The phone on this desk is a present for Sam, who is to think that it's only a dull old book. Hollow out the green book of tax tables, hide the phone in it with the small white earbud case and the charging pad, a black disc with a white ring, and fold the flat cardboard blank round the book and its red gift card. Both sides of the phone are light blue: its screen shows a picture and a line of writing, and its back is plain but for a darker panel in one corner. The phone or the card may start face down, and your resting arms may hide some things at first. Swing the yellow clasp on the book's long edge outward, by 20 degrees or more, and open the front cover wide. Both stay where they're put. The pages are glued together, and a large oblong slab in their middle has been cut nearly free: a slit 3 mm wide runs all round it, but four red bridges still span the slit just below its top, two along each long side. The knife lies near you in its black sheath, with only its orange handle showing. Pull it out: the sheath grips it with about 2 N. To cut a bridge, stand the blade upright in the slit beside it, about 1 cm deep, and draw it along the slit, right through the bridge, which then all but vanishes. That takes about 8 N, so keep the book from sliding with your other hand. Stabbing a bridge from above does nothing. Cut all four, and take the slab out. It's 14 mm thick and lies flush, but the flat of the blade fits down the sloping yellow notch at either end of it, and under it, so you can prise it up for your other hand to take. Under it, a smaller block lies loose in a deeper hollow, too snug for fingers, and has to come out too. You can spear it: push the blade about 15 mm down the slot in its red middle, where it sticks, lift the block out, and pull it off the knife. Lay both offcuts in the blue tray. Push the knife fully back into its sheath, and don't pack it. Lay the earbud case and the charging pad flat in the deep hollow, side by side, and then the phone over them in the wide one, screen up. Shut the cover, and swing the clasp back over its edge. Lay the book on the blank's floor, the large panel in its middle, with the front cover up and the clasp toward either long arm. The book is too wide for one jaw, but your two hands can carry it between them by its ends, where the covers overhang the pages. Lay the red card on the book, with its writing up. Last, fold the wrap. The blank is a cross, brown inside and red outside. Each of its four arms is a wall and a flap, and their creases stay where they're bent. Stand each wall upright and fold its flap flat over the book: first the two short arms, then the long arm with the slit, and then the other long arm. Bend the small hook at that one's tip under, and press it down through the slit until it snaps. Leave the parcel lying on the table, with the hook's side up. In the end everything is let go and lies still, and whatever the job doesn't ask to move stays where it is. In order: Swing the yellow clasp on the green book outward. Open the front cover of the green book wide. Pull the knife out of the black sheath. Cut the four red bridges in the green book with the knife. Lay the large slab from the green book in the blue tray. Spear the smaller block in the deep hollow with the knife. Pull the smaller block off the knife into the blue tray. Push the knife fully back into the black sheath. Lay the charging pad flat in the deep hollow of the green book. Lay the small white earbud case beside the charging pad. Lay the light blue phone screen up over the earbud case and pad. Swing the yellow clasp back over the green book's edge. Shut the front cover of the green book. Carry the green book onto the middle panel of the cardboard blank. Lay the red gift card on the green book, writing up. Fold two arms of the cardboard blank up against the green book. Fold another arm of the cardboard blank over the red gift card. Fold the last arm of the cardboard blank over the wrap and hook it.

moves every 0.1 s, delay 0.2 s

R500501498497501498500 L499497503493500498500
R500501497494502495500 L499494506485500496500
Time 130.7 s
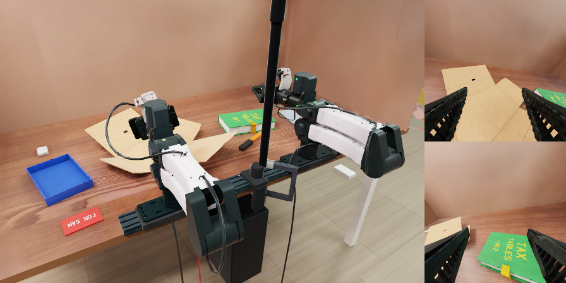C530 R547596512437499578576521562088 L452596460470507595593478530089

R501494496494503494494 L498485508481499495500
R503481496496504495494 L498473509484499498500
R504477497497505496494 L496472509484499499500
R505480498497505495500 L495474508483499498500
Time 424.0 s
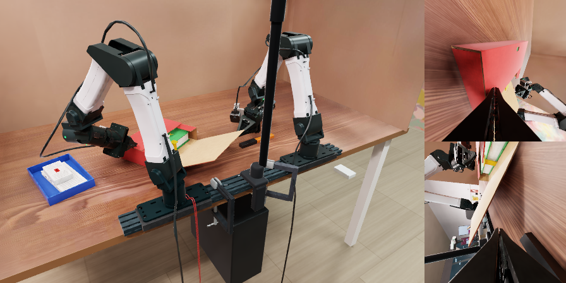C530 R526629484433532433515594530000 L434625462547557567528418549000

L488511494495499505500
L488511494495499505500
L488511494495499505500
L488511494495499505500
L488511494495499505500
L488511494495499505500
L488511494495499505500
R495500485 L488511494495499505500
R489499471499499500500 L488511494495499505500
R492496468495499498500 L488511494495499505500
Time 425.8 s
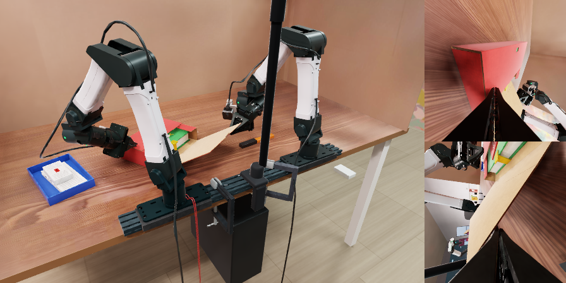C530 R516619477433534434515593533000 L434625462547556568528417549000

R461458513495500500500 L488511494495499505500
R463465512495500500500 L488511494495499505500
R466474510493500498500 L488511494495499505500
R465481510493500497500 L488511494495499505500
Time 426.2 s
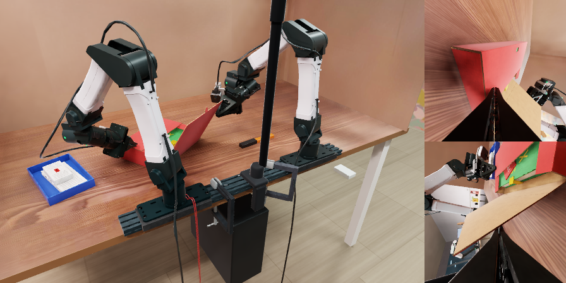C530 R504605483432535435513592536000 L434625462547556568528417549000

R462485512493499498500 L488511494495499505500
R463487511494499498500 L488511494495499505500
R462493512495499497500 L488511494495499505500
R462496512497500497500 L488511494495499505500
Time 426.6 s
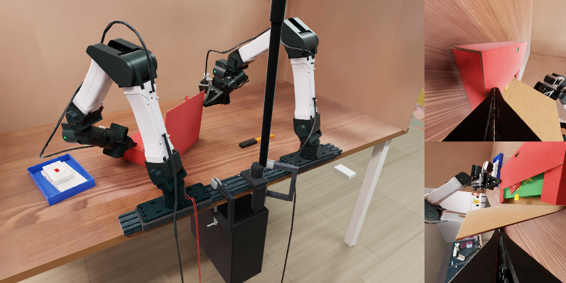C530 R492600490432534435513593534000 L434625462547556568528417549000

R465500511498500496500 L488511494495499504500
R465507511501500494500 L488511493495499504500
R463514514504500493500 L488511493495499505500
R469517511504500493500 L488511493495499505500
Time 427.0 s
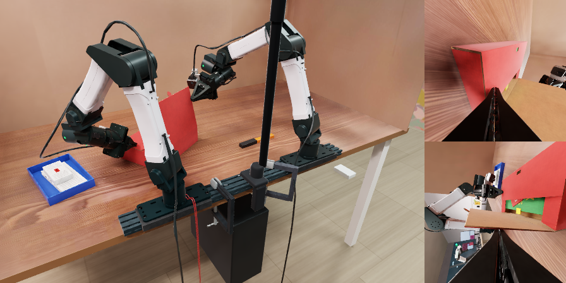C530 R481598495432534435513593535000 L434625462547556568528417549000

R472525510506501491500 L488511493495499505500
R473529510507501490500 L488511493495499505500
R476528508507501490500 L488511493495499505500
R481531506506501491500 L488511493495499505500
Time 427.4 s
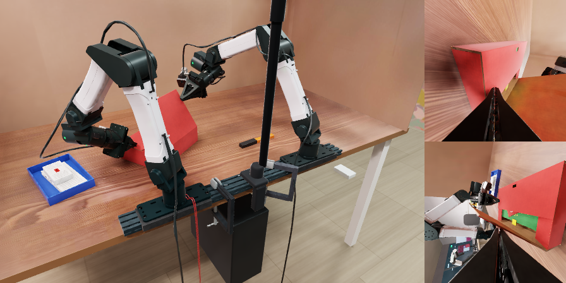C530 R471601500433540437516590541000 L434625462547556568528417549000

R485531504505501491500 L488511493495499505500
R486531504504501491500 L489511493495499505500
R490527502503501492500 L488511493495499505500
R492526501503501492500 L488511493495499505500
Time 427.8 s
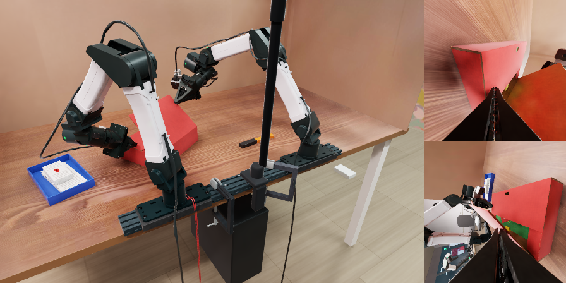C530 R466606503434546440519587545000 L434625462547556568528417549000

R493525500503501493500 L489511493495499505500
R493527500502501492500 L489511493495499505500
R493527500502501492500 L488511493495499505500
R493528500502501492500 L488511493495499505500
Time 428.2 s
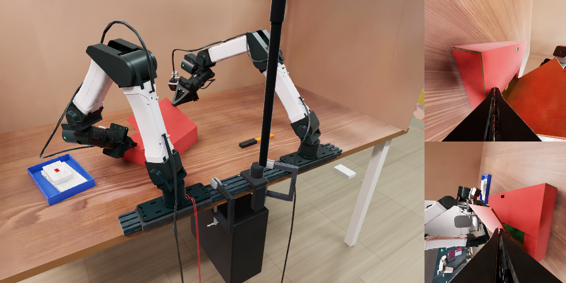C530 R465608504435548441520586547000 L434625462547556568528417549000

R493527500503501492500 L489511493495499505500
R494526499502501493500 L488511493495499505500
R496523499502501493500 L489511493495499505500
R497521498501501493500 L488511493495499505500
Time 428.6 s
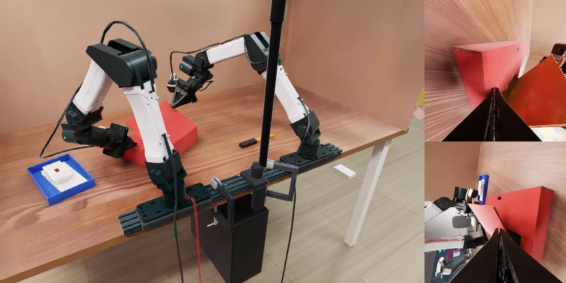C530 R463610505436549442521585549000 L434625462547556568528417549000

R497521498501501493500 L489511493495499505500
R497520498501501494500 L489511493495499505500
R497520497501501494500 L488511493495499505500
R498520497501501494500 L488511493495499505500
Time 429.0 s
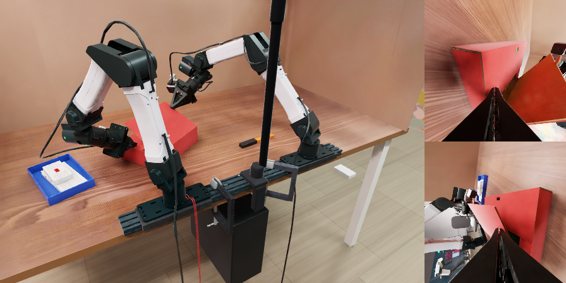C530 R463611505436550442521585549000 L434625462547556568528417549000

R498520497501501493500 L488511493495499505500
R498520497500501493500 L488511493495499505500
R498520497500501493500 L488511493495499505500
R498519497500501493500 L488511493495499505500
R498519497500501493500 L489511493495499505500
R498520497500501494500 L489511493495499505500
R498519497500501494500 L489511493495499505500
R498520497500501493500 L489511493495499505500
R498520497500501493500 L488511493495499505500
R498520497500501494500 L489511493495499505500
R498520497500501494500 L489511493495499505500
R498520497500501493500 L489511493495499505500
R498520496500501493500 L489512493495499505500
R498520497500501494500 L488511493495499505500
R498520497500501494500 L489511493495499505500
R498520497500501494500 L489511493495499505500
R499520496500501493500 L489511493495499505500
R499520496500501493500 L489511493495499505500
R499518496500500494500 L489511493495499505500
R499517496500500494500 L489511493495499505500
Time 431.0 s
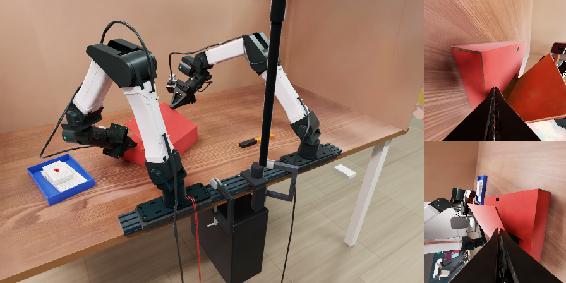C530 R463611505436551443522584549000 L434625462547556568528417549000

R499517496500500495500 L489511493495499505500
R500515496500500495500 L489511493495499505500
R500515496500500495500 L489511493495499505500
R500515496500500495500 L489511493495499505500
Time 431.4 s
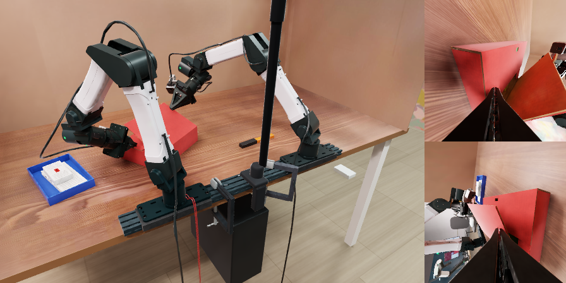C530 R463612505436551443522584549000 L434625462547556568528417549000

R500515496500500495500 L490502490497500502500
R500515496500500495500 L491492487500500500500
R500515496500500495500 L481489478
R500513496500500495500 L471486474503500504500
R499512498499500497500 L469476482506500507500
R498510500 L473467491507501509500
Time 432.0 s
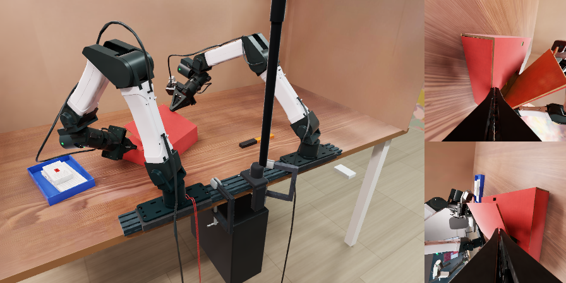C530 R462614504437553443525583550000 L433624455551557565522419554000

R496510502 L481460500507501509500
R495510502 L483456505506499510500
R496507502 L486458509503498511500
R497503501 L488460513501497512500
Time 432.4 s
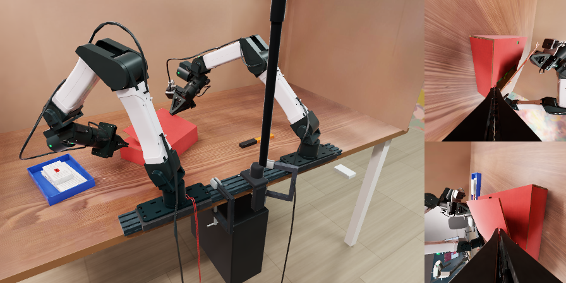C530 R462618504438554442526583549000 L430618452553557563524419553000

R498500501 L492466517498497510500
R498499501 L494471519496497508500
R498499501 L494475521494496509500
R498499501 L493476522494495509500
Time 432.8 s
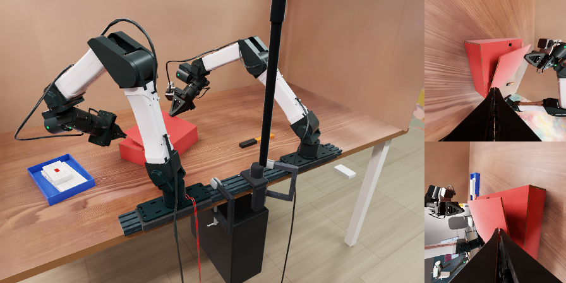C530 R462619505439554442526583549000 L429611455549564559531424557000

R498499501 L495475523493495509500
R498499501 L495475523492495509500
R498499501 L495475523492495510500
R498499501 L494475523493495510500
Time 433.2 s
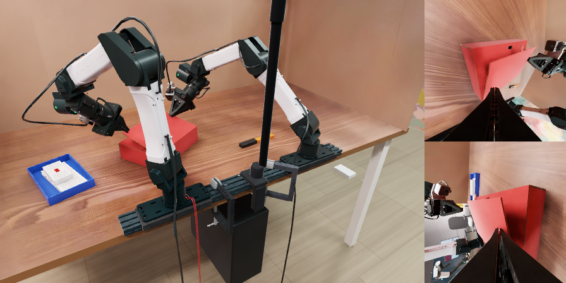C530 R462619505439554442526583549000 L431610462544576548537436567000

R499499500 L494475523493495511500
L494475523493495511500
L495477523493495510500
L495479522492495509500
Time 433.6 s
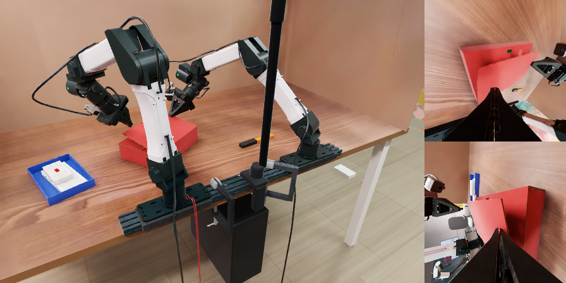C530 R461619505438554442526583549000 L431607468538584539542447574000

L496482521492495508500
L497485521491495507500
L497486520491495506500
L496486520492495507500
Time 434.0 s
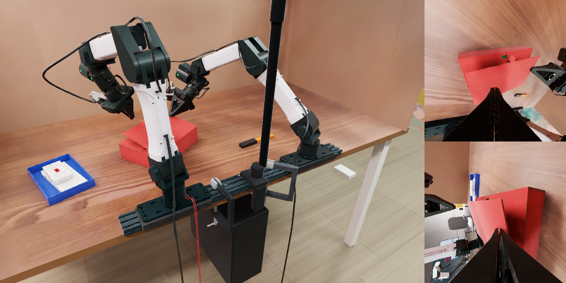C530 R461619505438554443526583549000 L432604474529591529547460579000

L496486519493496507500
L496486518494496506500
L496486518495496506500
L496488517495496506500
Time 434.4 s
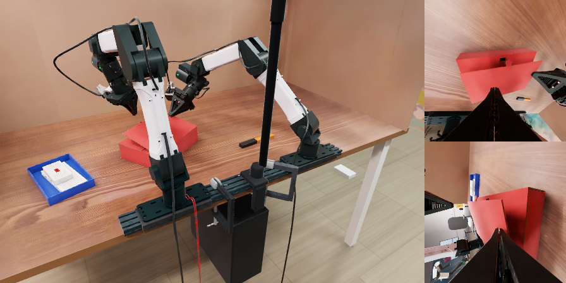C530 R461619505438554443526583550000 L433603480523596516549474584000

L497488518495496506500
L498488519494497506500
L498494521493497507500
L498499522494497507500
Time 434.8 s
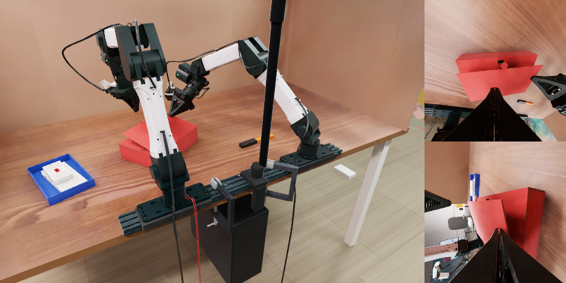C530 R461619505438554443526583550000 L434602485518598506550486586000

L498502519495496507500
L497501515496496506500
L496496511498496504500
L496496509500496503500
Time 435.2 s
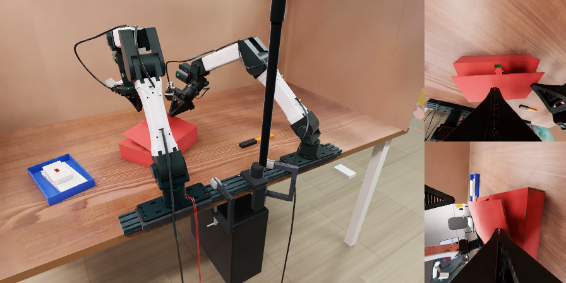C530 R461619505438554443526583550000 L435606489513599497550496586000

L497497508502497502500
L498499508502497502500
L499501508
L499503508501498501500
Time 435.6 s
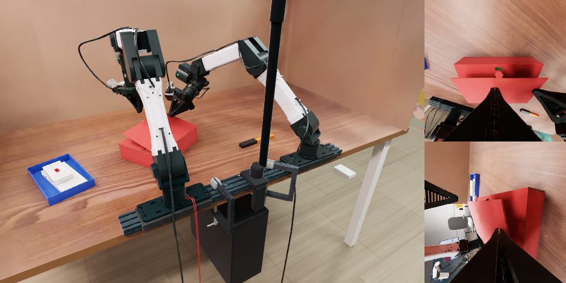C530 R461619505438554443526583549000 L434607490510599494549500587000

L499502506
L499501505
L499498505502498500500
L499496505503498500500
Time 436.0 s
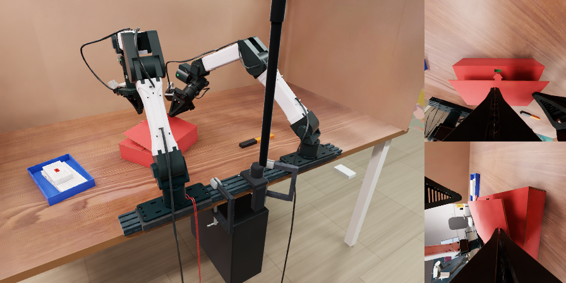C530 R461619505438553442526583549000 L434609491509599493549502587000

L500496505503498499500
L500496505503498499500
L500496504503498499500
L500496504503498499500
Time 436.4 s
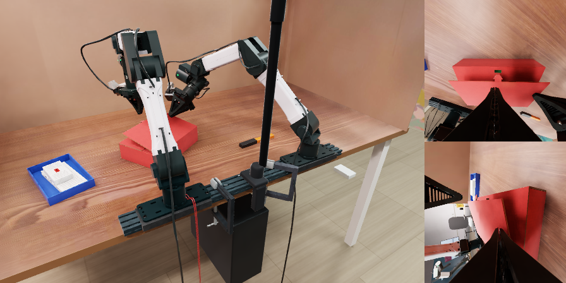C530 R461619505438553442526583549000 L434609491509599493549502587000

L500496504503498499500
L500496504502498499500
L500496504502498499500
L500496504
L500496504503499499500
L500496504
L500496504
L500496504
L500496504
L500496503
L500496504
L500496503
L500496503
L500496503
L500496503
L500496503
L500496503
L499496502
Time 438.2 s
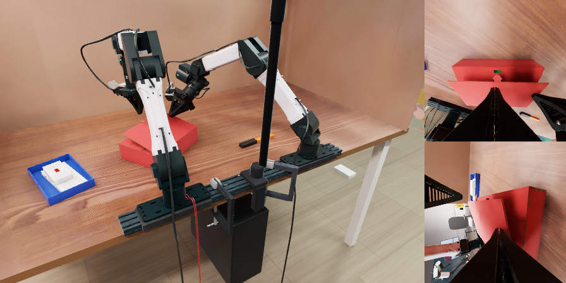C530 R461619505438553442526583549000 L434609491509599493548501587000

L499496502
L498497502
L498497502
L497502503500499498500
L496509504499499496500
L495516504498500494500
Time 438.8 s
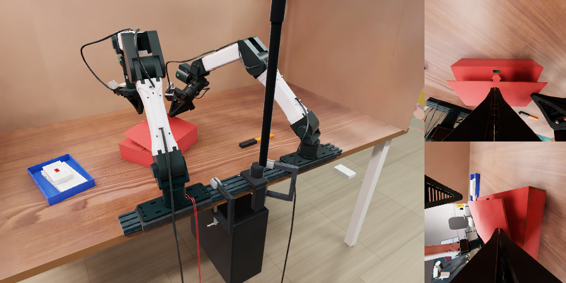C530 R461619505438553442526583549000 L434608492510599495548500588000

L496521503497500493500
L495521502497500493500
L495519502497501493500
L496513501499501495500
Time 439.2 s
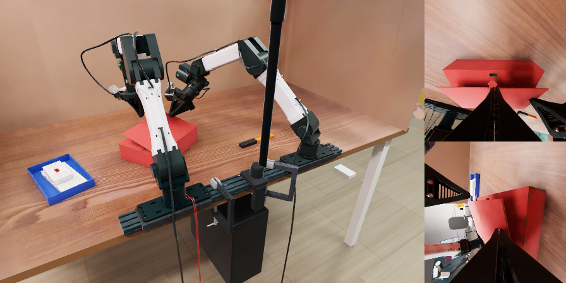C530 R461619505438553442526583549000 L434614493516598492547500588000

L498511499499501496500
L499510497
L499512495
L500514493497501498500
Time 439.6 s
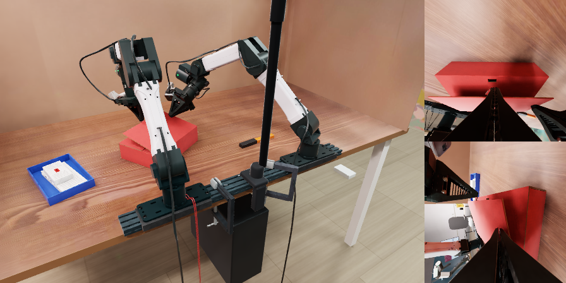C530 R461619505438553442526583549000 L433618495519598492548498588000

L500512492497501498500
L502510491497501498500
L505508490497501498500
L507506490
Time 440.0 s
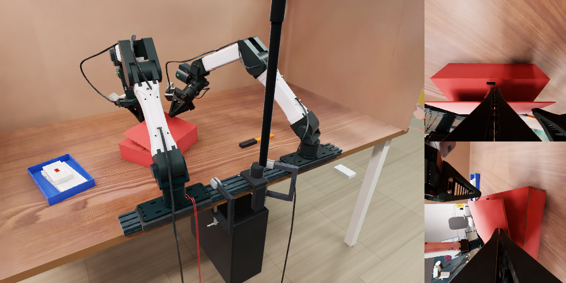C530 R461619505438553442526583549000 L434620495519598491548499588000

L505502492
L502499493
L502497494
L502497494
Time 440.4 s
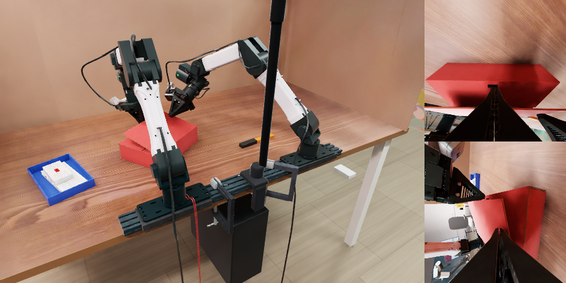C530 R461619505438553442526583549000 L434622493520597489548500588000

L502496494
L502496494
L501496494
L501496494
L501496495
L501496495
L501496495
L501497495
L501496495
L501496495
L501496495
L501496495
L501496495
L502496495
L502496495
L502496495
L502496495
L502496495
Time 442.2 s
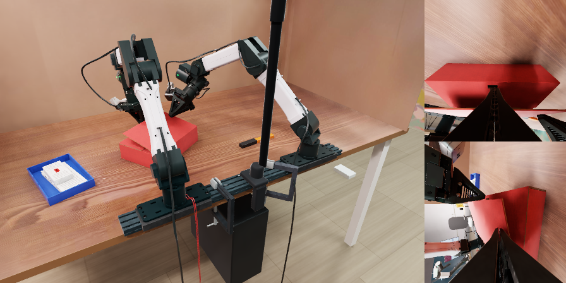C530 R461619505438554442526583549000 L434623493520597490548500588000

L501496496
L501497497
L501497498
L501497498
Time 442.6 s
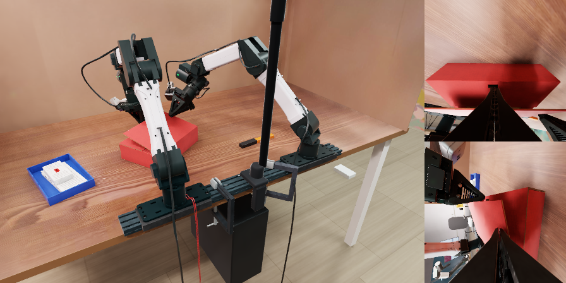C530 R461619505438554443526583549000 L435622493520597489548500588000

L494495503501500501500
L488493507
L488493508
L487492510505500507500
L489493508505500511500
L490487505506500515500
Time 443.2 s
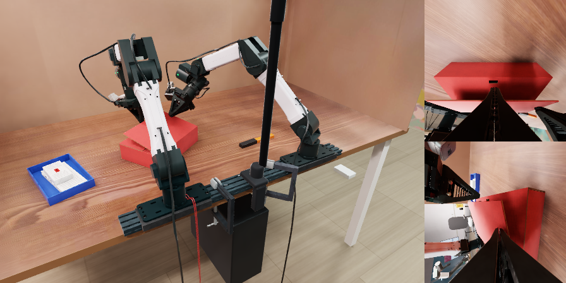C530 R461619505438554443526583549000 L433618493519598491548499588000

L490476503508499518500
L493477503507499515500
L496486503503499510500
L496496502500499506500
